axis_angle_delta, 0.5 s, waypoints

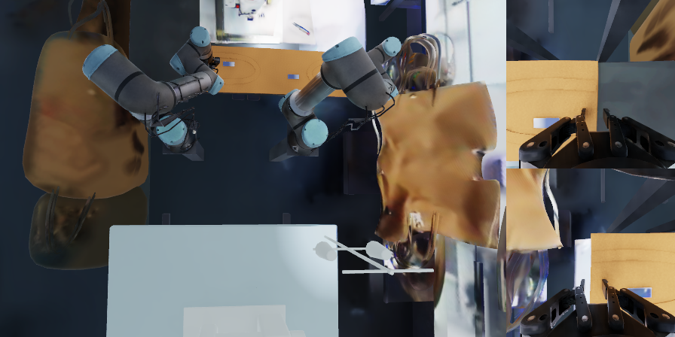R 348 -599 86, 0 0 -100, 1 100 0, 40. L 354 181 85, 0 -1 -100, 1 100 -1, 40. Camera -221 70 1548, 5 -8 -100, 1 -100 8

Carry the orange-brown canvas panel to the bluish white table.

right position: 0.0 0.0 -1.1; rotation: 0.29 0.17 -0.94 0.1; gripper: 4.0
left position: -0.1 0.0 -1.1; rotation: 0.31 0.93 -0.18 0.2
